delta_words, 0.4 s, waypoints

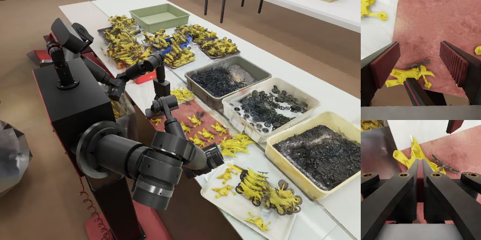R -150 926 990, -13 77 62, 98 0 21, 0. L -91 908 1036, 3 100 2, 76 -1 -66, 58. Camera 956, 0 69 73, 100 -1 0

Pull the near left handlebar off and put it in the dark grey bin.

R right 1 down 2 near 2 tipnear 1 L left 21 down 6 near 13 tipnear 1 ccw 1 tipleft 2 open 1
